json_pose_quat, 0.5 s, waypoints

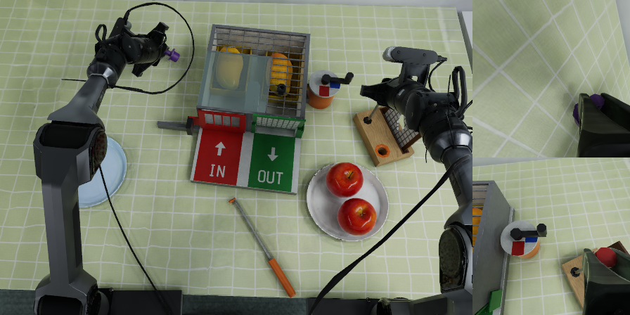R 447 -304 164, 66 -5 -75, -9 -100 -2, 18. L 625 218 43, 62 -22 -75, 56 -54 62, 14. Camera -6 0 850, 38 2 -92, 4 -100 0
{"right": {"position": [0.447, -0.304, 0.164], "rotation": [0.008, 0.934, -0.046, 0.355], "gripper": 0.018}, "left": {"position": [0.625, 0.218, 0.043], "rotation": [0.249, 0.843, 0.408, 0.248], "gripper": 0.014}}

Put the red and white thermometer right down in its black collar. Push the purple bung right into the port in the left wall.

{"right": {"position": [0.463, -0.260, 0.227], "rotation": [-0.008, 0.928, 0.002, 0.372], "gripper": 0.002}, "left": {"position": [0.614, 0.203, 0.050], "rotation": [0.291, 0.811, 0.482, 0.160], "gripper": 0.000}}
